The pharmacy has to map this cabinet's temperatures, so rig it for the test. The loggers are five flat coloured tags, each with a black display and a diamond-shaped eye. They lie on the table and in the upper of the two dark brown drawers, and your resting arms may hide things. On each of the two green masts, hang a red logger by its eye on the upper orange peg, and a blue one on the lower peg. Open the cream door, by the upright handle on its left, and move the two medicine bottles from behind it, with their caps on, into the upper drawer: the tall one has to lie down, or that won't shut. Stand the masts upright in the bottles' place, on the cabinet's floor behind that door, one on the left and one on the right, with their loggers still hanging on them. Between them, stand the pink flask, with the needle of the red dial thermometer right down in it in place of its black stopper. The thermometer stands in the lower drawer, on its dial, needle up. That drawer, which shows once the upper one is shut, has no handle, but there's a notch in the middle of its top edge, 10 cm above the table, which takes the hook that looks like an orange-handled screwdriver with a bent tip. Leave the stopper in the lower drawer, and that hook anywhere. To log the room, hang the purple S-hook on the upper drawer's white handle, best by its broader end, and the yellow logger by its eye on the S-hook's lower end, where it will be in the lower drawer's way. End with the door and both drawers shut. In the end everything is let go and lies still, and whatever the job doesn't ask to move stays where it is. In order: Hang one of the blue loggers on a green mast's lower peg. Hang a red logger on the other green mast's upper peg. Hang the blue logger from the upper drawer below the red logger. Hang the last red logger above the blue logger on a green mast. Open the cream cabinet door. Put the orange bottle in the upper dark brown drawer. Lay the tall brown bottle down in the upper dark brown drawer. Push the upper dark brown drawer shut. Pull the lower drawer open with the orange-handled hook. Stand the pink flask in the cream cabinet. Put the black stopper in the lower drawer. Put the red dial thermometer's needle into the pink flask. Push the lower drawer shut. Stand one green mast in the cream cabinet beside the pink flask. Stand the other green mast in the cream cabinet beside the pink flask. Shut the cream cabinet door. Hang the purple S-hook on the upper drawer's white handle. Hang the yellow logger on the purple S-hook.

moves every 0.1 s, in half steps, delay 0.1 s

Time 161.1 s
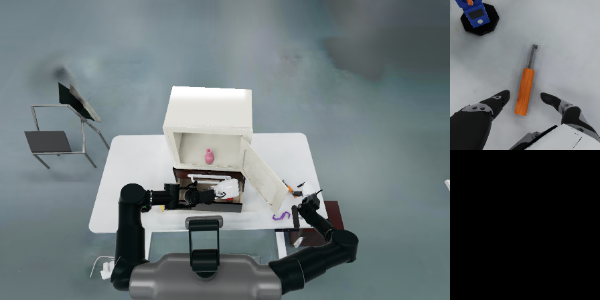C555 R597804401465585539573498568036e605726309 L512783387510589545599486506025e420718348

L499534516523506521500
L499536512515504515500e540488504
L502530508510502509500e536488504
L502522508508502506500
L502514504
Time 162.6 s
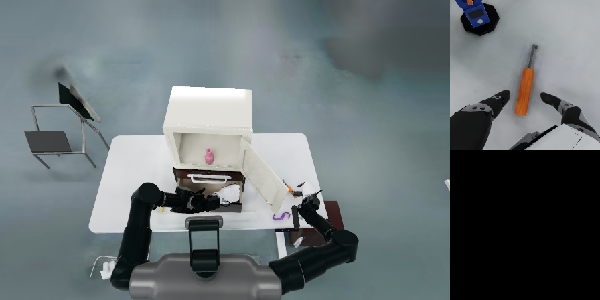C555 R597804401465585539573498568036e605726309 L511796391498581558600500502025e432718349

hold
R500500500500500500520 L502502500500500500476
R500500500500500500520 L500502500500500500476
R500500500500500500512
hold
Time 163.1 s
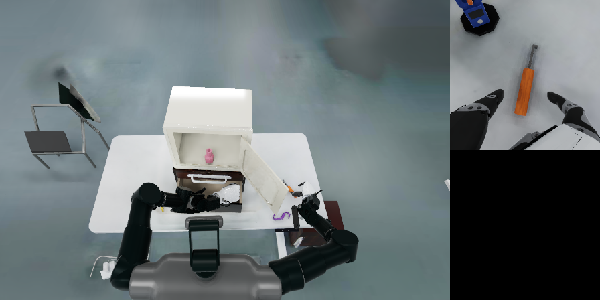C555 R597804401465585539573498568052e605726309 L511796391499581558600500502005e432718349

hold
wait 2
L500492498
L498484496
L500472496
L500466498
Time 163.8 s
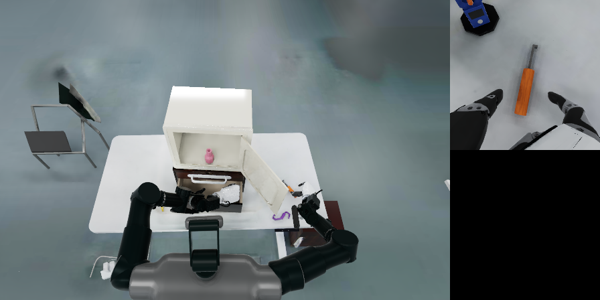C555 R597804401465585539573498568052e605726309 L511795390498581558600501502005e431717349

L502466496
L500470498
L500468496
L500466496
L502466496
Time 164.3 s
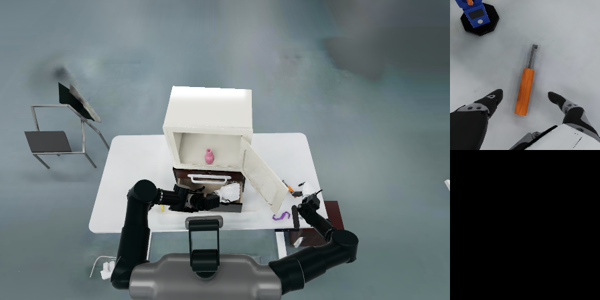C555 R597804401465585539573498568052e605726309 L511788389498581558600501502005e429712349

L502466498
L500476498
L500476498
L500474496
L502470498
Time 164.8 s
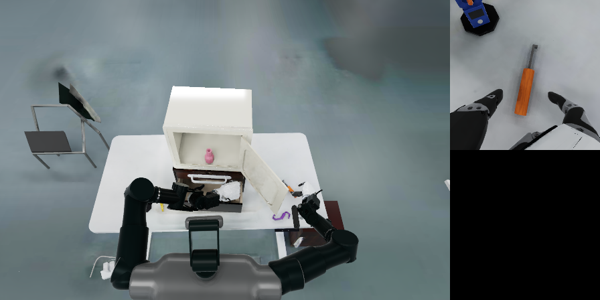C555 R597804401465585539573498568052e605726309 L511782388498581558600501502005e428708349

L502472498
L500474498
L500480498
L500482498
L502482498
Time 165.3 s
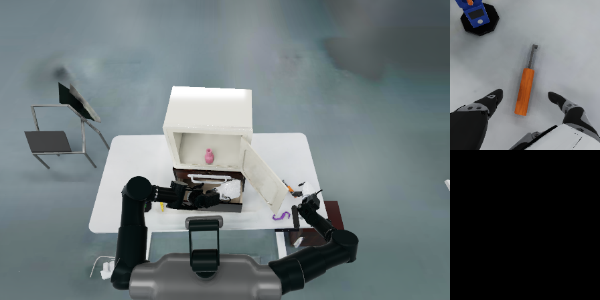C555 R597804401465585539573498568053e605726309 L511777387498581558600500502005e427705349

L502480498
L502482498
Re500492506 L500484498
Re500492506 L500486498
R500492506 L500486500
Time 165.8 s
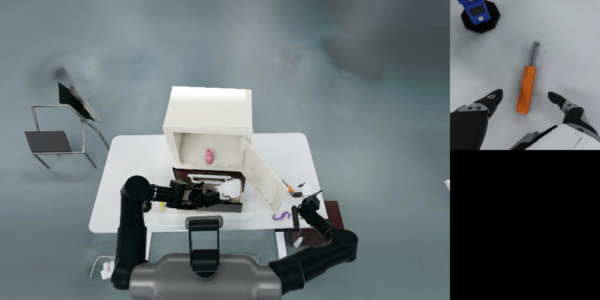C555 R596805400465585539573499568053e605725309 L511774387498581558600500502005e426703348

R500496502 L502488500
L502488498
L502488498
L500488500
L500490500
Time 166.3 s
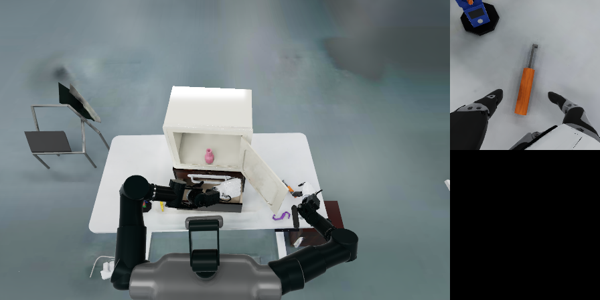C555 R597804401465585539573498568053e605725310 L511772386498581558600500502005e426702348

L502490498
L502490498
L502490498e494504500
L500490500e494504500
L500492498
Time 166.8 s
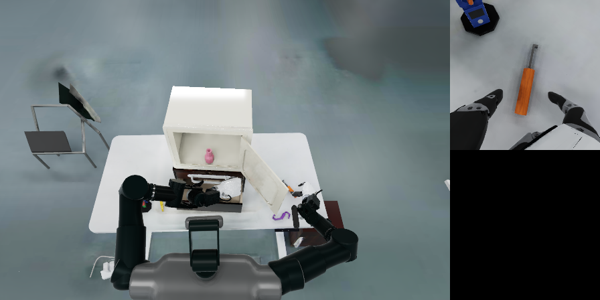C555 R597804401465585539573498568053e605725310 L511771386498581559600501502005e425702348

L500492498
L500490498
L500490500
L502492500
L502494500
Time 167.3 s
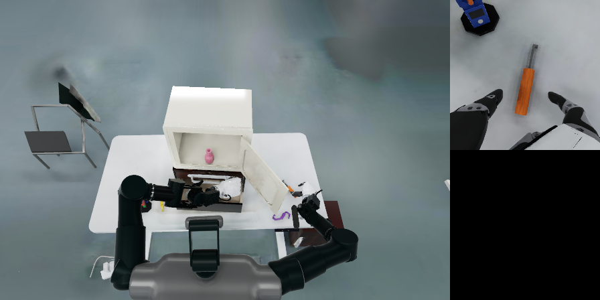C555 R597804401465585539573498568053e605725310 L511770386498581558600500502005e424701348

L502496500
L502496500
L502496500
L502496500
L502496500
L502496500
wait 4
L503500490494498496499e496506500
L512498465481490481499e486520501
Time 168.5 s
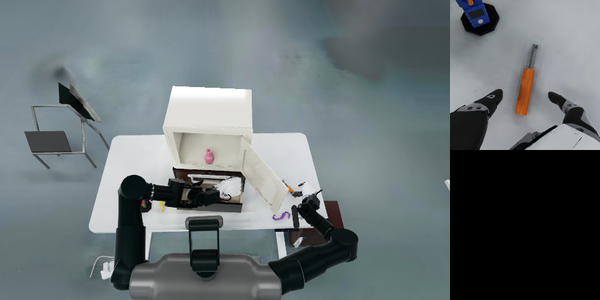C555 R597804401465585539573498568053e605725310 L511769385499582558600500502005e424702348

L517494441466480468499e474538503
L514490433456476465499e466548500
L507488440460478470499e468546498
L500492462473484480499e478532497
L497500484488494493499e490516497
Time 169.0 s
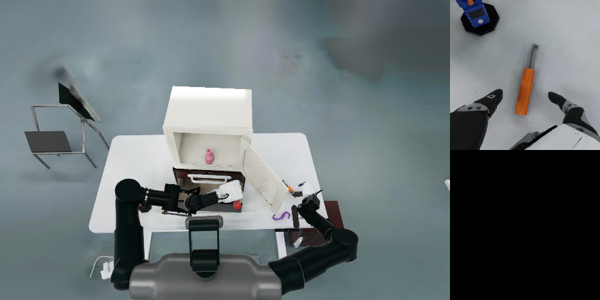C555 R597804401465585539573498568053e605725310 L515766372513594532595479522005e419710348

hold
hold
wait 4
L504500494496500496499e500506500
L517500475485498487499e498520500
L535496452467496474499e494538498
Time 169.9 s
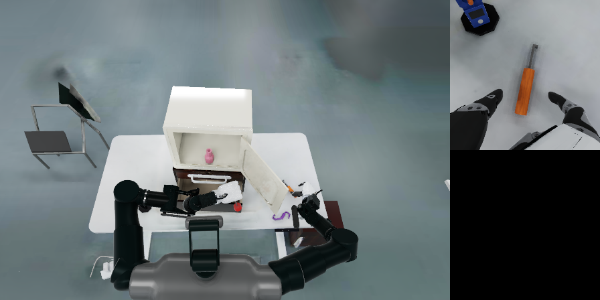C555 R597804401465585539573498568053e605725310 L515766370516595527594476526005e417713347

L548486435452494461499e492556496
L554472427439490451499e489570489
L554452433427484442499e487582481
L545432450419478435499e485592473
L529418478416472431499e484596463
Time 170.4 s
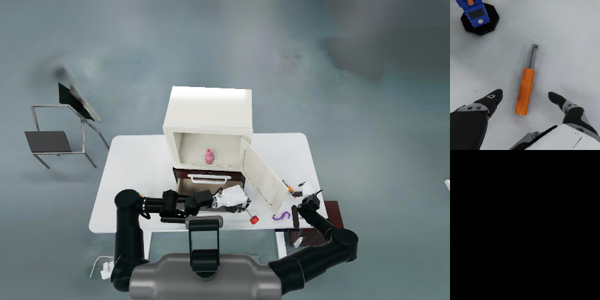C555 R597804401465585539573498568053e605725310 L528757354555582483575460552005e414729344

L510414509414466431499e485598451
L484422539410460433499e485596441
L460438566409456435499e488590433
L439464583413454441499e488580429
L423490588419456447499e490570427
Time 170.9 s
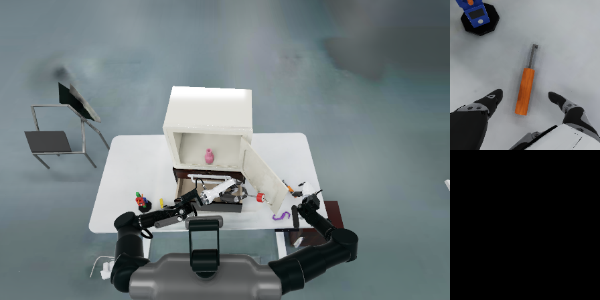C555 R597804401465585539573498568053e605725310 L525736363596510473528488595005e410751331

L415512583426458454499e492558427
L418528572436462462499e496548434
L429536552448470471499e499536444
L444532535461478478499e498526456
L467522518477486487499e499514474
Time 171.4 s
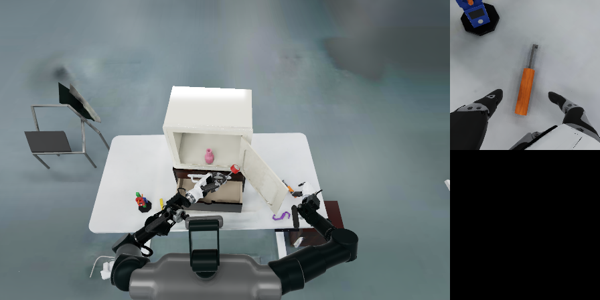C555 R597804401465585539573498568053e605725310 L505740381595470512500539592005e409764316

L488508505490494493499e503506490
L500500500
hold
hold
hold
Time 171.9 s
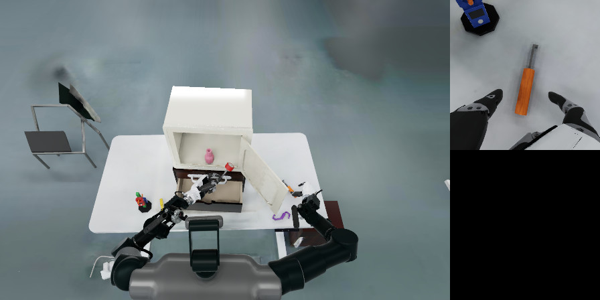C555 R597804401465585539573498568053e605724310 L502742383592467519498546589005e408765312

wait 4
R491478516504494500500e500494502
R465414554520478497500e504478502
R427320596542456492500e506454500
R388234606561438485500e510434495
R429318560541462490500e506456494
R414292531545456484500e507450488
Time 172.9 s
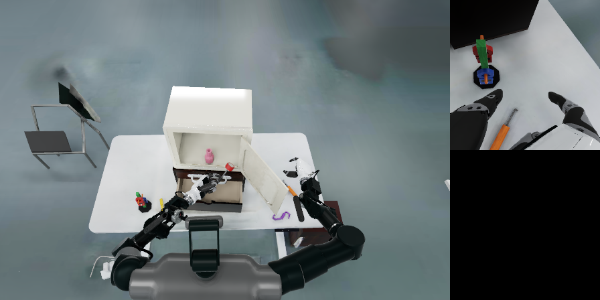C555 R580768417456574550548472583053e606716309 L502742383592467519498546589005e409765312

R360212500564430467500e507432474
R402276497551452477500e505450480
R407300451550454471500e506454470
R366268392563436449500e507446454
R410324419548458469500e504462466
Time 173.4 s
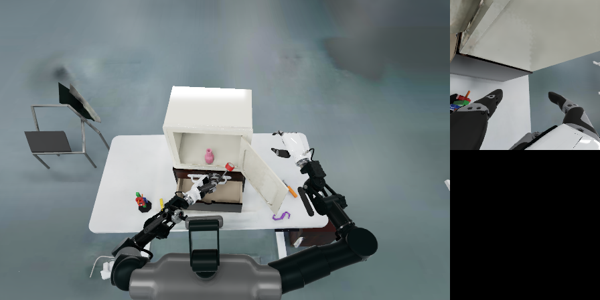C555 R551713412446563556493430571053e607704304 L502742383592467519498546589005e409765312

R433374402542466464500e504470462
R415380363549460447500e505472450
R422382351553462445500e503476446
R456436387538476456500e502486456
R480462433525488475500e502494472
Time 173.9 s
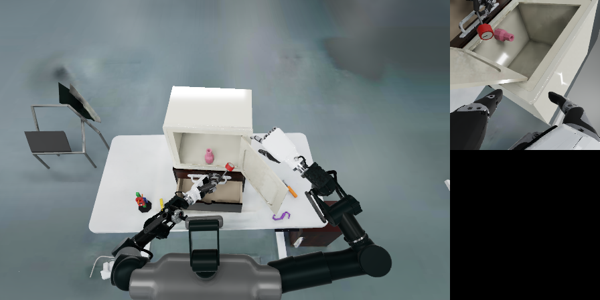C555 R530682382450560562442423528053e608696293 L502742383592467519498546589005e409765312

R493484474511498491500e501498488
R500496496
hold
hold
hold
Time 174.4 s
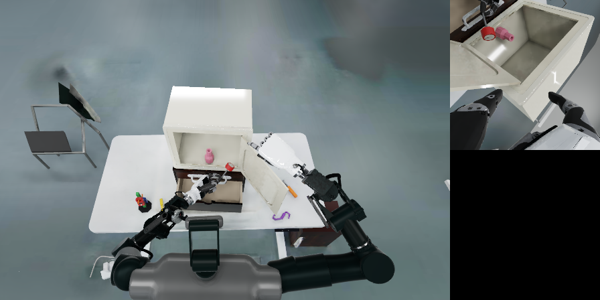C555 R528679376452559565436426520053e608695291 L502742383592467519498546589005e409765312

R494502504498500500500e500498506
R475512513492500504500e497496526
R449526521482498505500e489490549
R420552526472498498500e478478569
R401564523470500490500e465464582
R391578512471504478500e449448585
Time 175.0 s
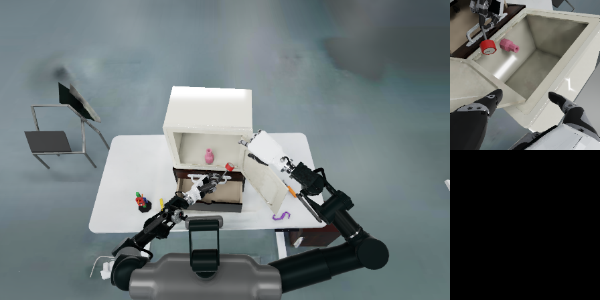C555 R519688382454569555437430535053e605692300 L502742383592467519498546589005e409765312

R399598506474508464500e434434578
R424602502483512453500e420424564
R456594502491516443500e413420545
R486576503501520442500e412422527
R510552507509520446500e419432512
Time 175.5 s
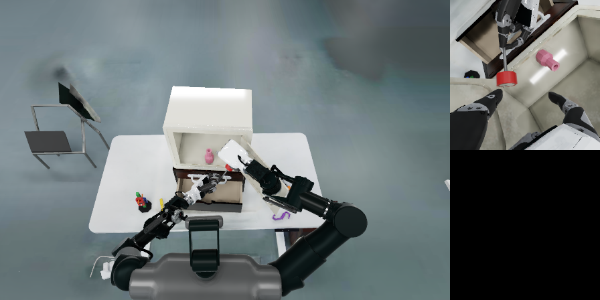C555 R505715386492590544426465558053e589676316 L502742383592467519498546589005e409765312

R518528505510514457500e436448500
R512510503508508472500e458468498
R502502500503502488500e482486499
hold
hold
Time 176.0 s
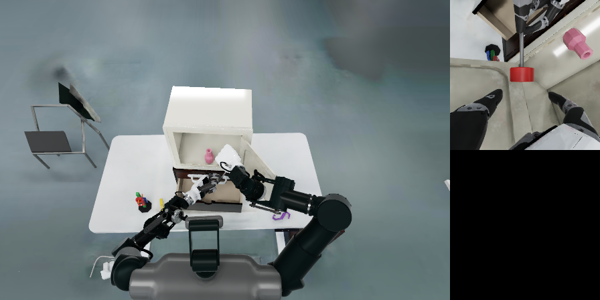C555 R508720387520586548425482564053e577667317 L502742383592467519498546589005e409765312

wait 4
R504520504e500506508
R508558508e501516522
R508574504e500522528
R504548496e499514518
R500516498
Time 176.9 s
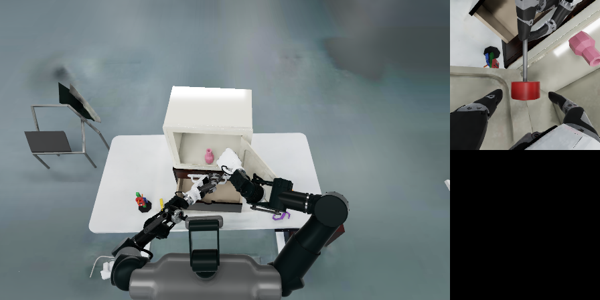C555 R510729389520585548425482564053e577669320 L502742383592467519498546589005e409765312

hold
hold
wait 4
R500500500500500502460
R500500500500500502460
R502500498500502500468
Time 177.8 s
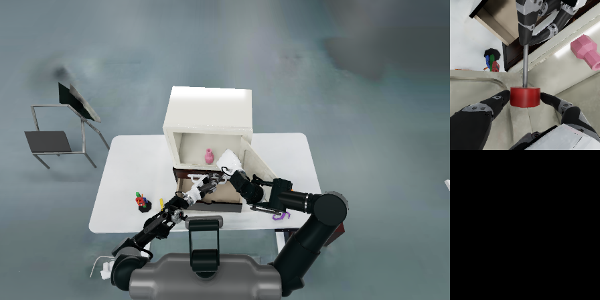C555 R509730389520586547425482564035e577670321 L502742383592467519498546589005e409765312

R502500498500502500471
R502500500500500500471
R502500500500500500471
hold
hold
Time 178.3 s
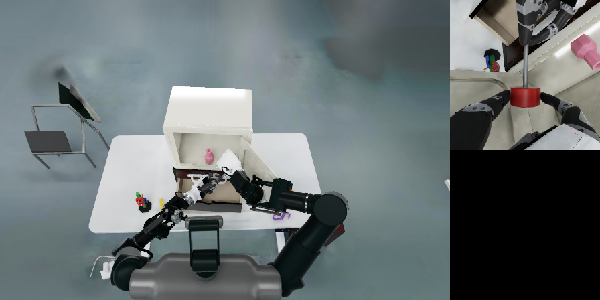C555 R509730389520586547426481564034e577670321 L502742383592467519498546589005e409765312

hold
hold
L500500500500500500526
L500500500500500500526
L500500500500500502513
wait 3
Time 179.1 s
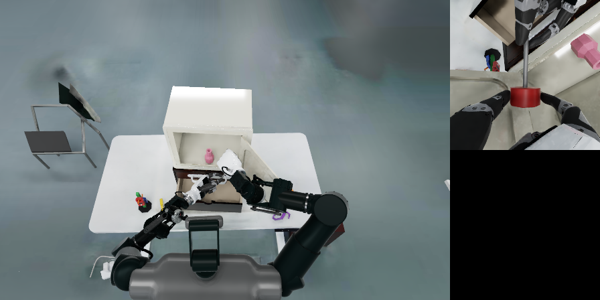C555 R510730389520586547426481564034e577670321 L502742383593467519498546589020e408765313

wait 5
L502502498498502498500e498500498
L506508492496506498500e496500498
L511518483492508496500e494500496
L513530475486512493500e490498493
L518538469480516493500e486498491
L516542465476516491500e486496491
